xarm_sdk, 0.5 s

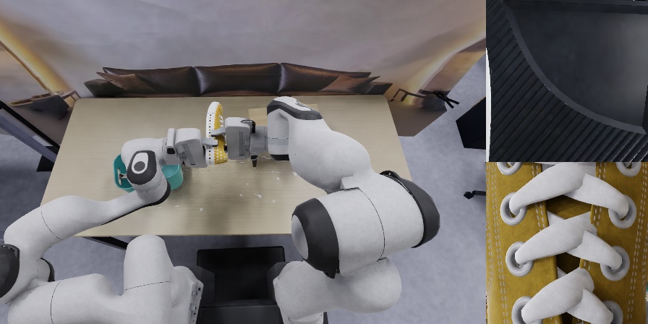R 421 51 334, 0 100 1, -5 1 -100, 70. L 388 51 334, -1 -100 -1, 0 -1 100, 67. Camera -14 -26 1065, 44 -1 -90, -4 -100 -1
right.set_servo_cartesian([420.5, 51.0, 334.4, -89.6, 2.7, -0.2])
right.set_gripper_position(761)
left.set_servo_cartesian([388.0, 51.3, 334.2, 90.3, 0.2, -0.3])
left.set_gripper_position(730)

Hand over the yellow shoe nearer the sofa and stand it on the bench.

right.set_servo_cartesian([419.2, 50.6, 334.1, -89.6, 2.7, -0.2])
right.set_gripper_position(314)
left.set_servo_cartesian([389.8, 52.7, 334.8, 90.3, 0.1, -0.2])
left.set_gripper_position(842)
